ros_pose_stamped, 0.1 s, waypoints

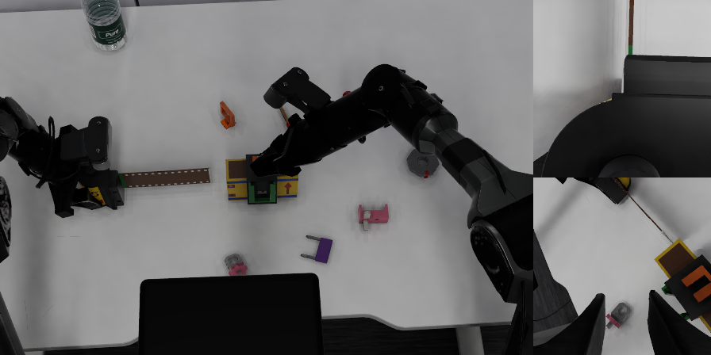R 317 -7 168, -2 73 -69, 72 -47 -52, 28. L 362 259 19, 0 -39 -92, -100 -1 0, 49. Camera -193 17 1144, 45 -2 -89, -5 -100 0
right_pose: {position: {x: 0.3171, y: -0.0065, z: 0.1683}, orientation: {x: -0.844, y: -0.362, z: -0.146, w: 0.368}}
right_gripper: {position: 0.0279}
left_pose: {position: {x: 0.3616, y: 0.2592, z: 0.0187}, orientation: {x: 0.698, y: -0.688, z: 0.141, w: 0.142}}
left_gripper: {position: 0.0488}

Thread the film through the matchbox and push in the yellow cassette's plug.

right_pose: {position: {x: 0.3229, y: -0.0108, z: 0.1563}, orientation: {x: -0.879, y: -0.261, z: -0.100, w: 0.386}}
right_gripper: {position: 0.0332}
left_pose: {position: {x: 0.3616, y: 0.2591, z: 0.0187}, orientation: {x: 0.696, y: -0.690, z: 0.143, w: 0.141}}
left_gripper: {position: 0.0371}
